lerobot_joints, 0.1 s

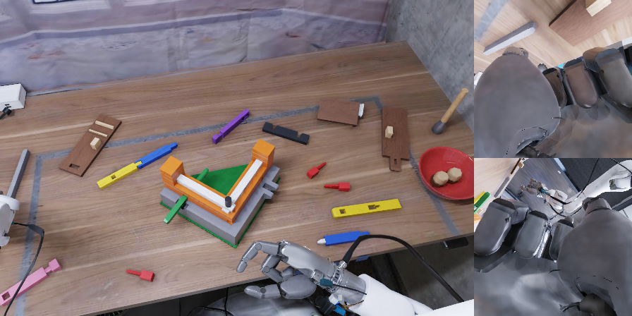R joints -86 -37 -22 -102 -3 52 3, 237 29 210, -17 98 0, -97 -17 -17, 25, tips -31 -140 247, -30 -176 249, -8 -135 151, 11 -139 143, 32 -146 135. L joints 26 69 43 -94 -54 59 41, 592 572 98, 48 -8 -87, 12 99 -3, 24, tips -21 150 239, -20 182 239, 0 141 147, 18 145 139, 35 150 128. Camera 48 86 883, 55 -12 -83, -21 -98 0
{"right_j1.pos": -85.7, "right_j2.pos": -37.1, "right_j3.pos": -21.9, "right_j4.pos": -102.3, "right_j5.pos": -2.7, "right_j6.pos": 52.3, "right_j7.pos": 3.4, "right_grip.pos": 26, "right_thumb_x.pos": -30.6, "right_thumb_y.pos": -140.2, "right_thumb_z.pos": 246.9, "right_index_x.pos": -29.9, "right_index_y.pos": -175.5, "right_index_z.pos": 249.2, "right_middle_x.pos": -8.2, "right_middle_y.pos": -134.8, "right_middle_z.pos": 151.3, "right_ring_x.pos": 11.0, "right_ring_y.pos": -138.5, "right_ring_z.pos": 142.9, "right_little_x.pos": 32.3, "right_little_y.pos": -146.0, "right_little_z.pos": 135.2, "left_j1.pos": 26.5, "left_j2.pos": 68.9, "left_j3.pos": 42.5, "left_j4.pos": -93.5, "left_j5.pos": -54.2, "left_j6.pos": 58.6, "left_j7.pos": 41.0, "left_grip.pos": 26, "left_thumb_x.pos": -20.9, "left_thumb_y.pos": 150.3, "left_thumb_z.pos": 239.2, "left_index_x.pos": -20.3, "left_index_y.pos": 182.0, "left_index_z.pos": 239.5, "left_middle_x.pos": 0.2, "left_middle_y.pos": 141.2, "left_middle_z.pos": 146.5, "left_ring_x.pos": 17.9, "left_ring_y.pos": 144.5, "left_ring_z.pos": 138.5, "left_little_x.pos": 35.4, "left_little_y.pos": 150.0, "left_little_z.pos": 128.3}

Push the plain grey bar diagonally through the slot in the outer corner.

{"right_j1.pos": -85.7, "right_j2.pos": -37.1, "right_j3.pos": -21.9, "right_j4.pos": -102.3, "right_j5.pos": -2.7, "right_j6.pos": 52.3, "right_j7.pos": 3.4, "right_grip.pos": 26, "right_thumb_x.pos": -30.7, "right_thumb_y.pos": -140.0, "right_thumb_z.pos": 247.0, "right_index_x.pos": -30.0, "right_index_y.pos": -176.0, "right_index_z.pos": 249.3, "right_middle_x.pos": -8.3, "right_middle_y.pos": -134.9, "right_middle_z.pos": 151.3, "right_ring_x.pos": 11.0, "right_ring_y.pos": -138.5, "right_ring_z.pos": 142.9, "right_little_x.pos": 32.3, "right_little_y.pos": -146.0, "right_little_z.pos": 135.2, "left_j1.pos": 26.3, "left_j2.pos": 67.5, "left_j3.pos": 43.2, "left_j4.pos": -91.9, "left_j5.pos": -53.3, "left_j6.pos": 57.8, "left_j7.pos": 41.6, "left_grip.pos": 24, "left_thumb_x.pos": -20.9, "left_thumb_y.pos": 150.2, "left_thumb_z.pos": 239.3, "left_index_x.pos": -20.3, "left_index_y.pos": 182.0, "left_index_z.pos": 239.5, "left_middle_x.pos": 0.2, "left_middle_y.pos": 141.2, "left_middle_z.pos": 146.5, "left_ring_x.pos": 17.9, "left_ring_y.pos": 144.5, "left_ring_z.pos": 138.5, "left_little_x.pos": 35.4, "left_little_y.pos": 150.0, "left_little_z.pos": 128.3}
